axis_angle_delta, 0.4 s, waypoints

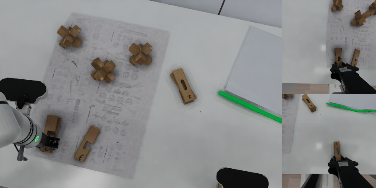R 200 -208 13, 14 1 -99, 8 -100 0, 27. L 239 251 34, 0 0 -100, 13 -99 0, 27. Camera 157 -17 949, 28 7 -96, 26 -97 0

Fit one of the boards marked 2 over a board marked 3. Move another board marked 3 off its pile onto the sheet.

right position: 0.2 10.7 8.1; rotation: 0.93 0.30 0.22 27.3; gripper: 0.0
left position: -1.6 -1.4 11.6; rotation: 0.15 0.22 -0.96 25.5; gripper: 0.0
